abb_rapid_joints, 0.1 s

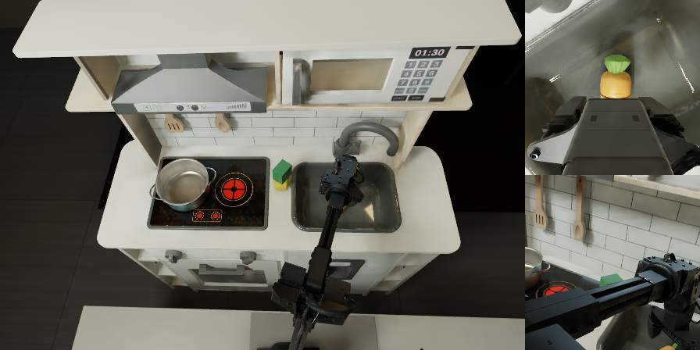R joints -20 17 -3 -2 69 13, 356 -135 66, 12 -7 -99, -54 -84 -1, 50. Camera 0 -1 797, 49 5 -87, -1 -100 -7
MoveAbsJ [-20.0,16.9,-3.3,-2.2,68.9,13.4], vmax, fine, tool0;
g_MoveTo 50.4;

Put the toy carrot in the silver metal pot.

MoveAbsJ [-20.7,18.5,-3.7,-2.1,68.0,12.8], vmax, fine, tool0;
g_MoveTo 50.9;
